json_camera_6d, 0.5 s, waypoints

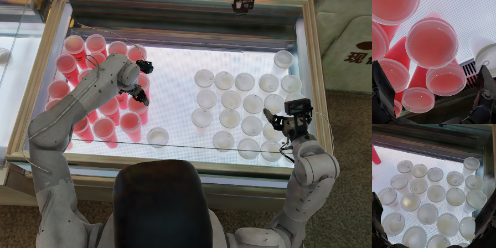R 319 -62 988, -18 -78 60, 98 -18 7, 126. L -203 -109 1226, 5 31 95, 83 52 -21, 113. Camera 1331, 1 -39 -92
{"right": {"position": [0.319, -0.062, 0.988], "rotation": [-0.057, -0.605, -0.794, 0.982, -0.179, 0.066], "gripper": 0.126}, "left": {"position": [-0.203, -0.109, 1.226], "rotation": [0.553, -0.801, 0.230, 0.832, 0.515, -0.206], "gripper": 0.113}}

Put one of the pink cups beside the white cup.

{"right": {"position": [0.319, -0.062, 0.988], "rotation": [-0.057, -0.605, -0.794, 0.982, -0.179, 0.066], "gripper": 0.126}, "left": {"position": [-0.205, -0.080, 1.298], "rotation": [0.553, -0.800, 0.232, 0.832, 0.516, -0.204], "gripper": 0.113}}
